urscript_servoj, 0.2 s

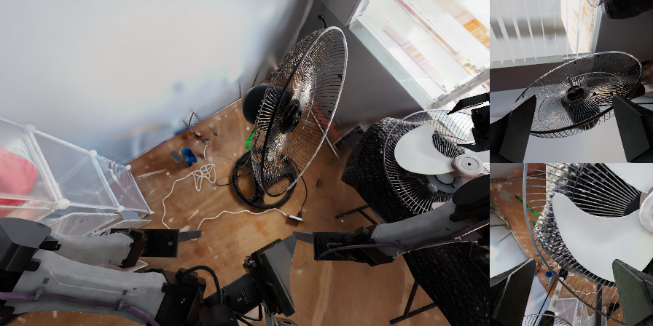R joints -43 112 99 -56 1 34, 328 -593 143, 26 -26 -93, -95 -24 -20, 87. L joints -109 80 44 20 -47 76, 18 -82 241, 47 -86 -18, -12 14 -98, 87. Camera 57 -9 726, 27 2 -96, 2 -100 -2
servoj([-0.7558, 1.9467, 1.7359, -0.9812, 0.0101, 0.5988]) # right
rq_move(1) # right
servoj([-1.9090, 1.3989, 0.7747, 0.3521, -0.8218, 1.3340]) # left
rq_move(0) # left

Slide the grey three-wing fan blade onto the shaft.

servoj([-0.8200, 2.0198, 1.8353, -1.1501, 0.1035, 0.6033]) # right
rq_move(0) # right
